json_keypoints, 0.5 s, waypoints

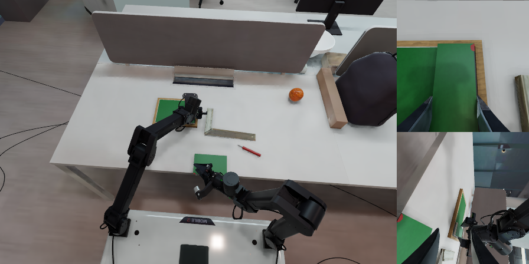R 240 11 96, 55 80 -24, 14 20 97, 39. L 588 73 34, 71 2 -70, 3 -100 0, 52. Camera -101 -7 934, 53 3 -85, 7 -100 1
{"right": {"points": [173.7, -85.1, 124.9, 236.0, 4.7, 67.2, 244.0, 16.6, 124.7]}, "left": {"points": [501.9, 70.5, 117.5, 588.7, 37.1, 33.6, 586.6, 108.9, 33.6]}}

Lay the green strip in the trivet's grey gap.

{"right": {"points": [173.7, -84.7, 124.8, 236.1, 4.8, 66.8, 244.1, 16.9, 124.7]}, "left": {"points": [503.7, 69.3, 111.5, 589.5, 44.1, 26.7, 587.8, 100.2, 26.9]}}
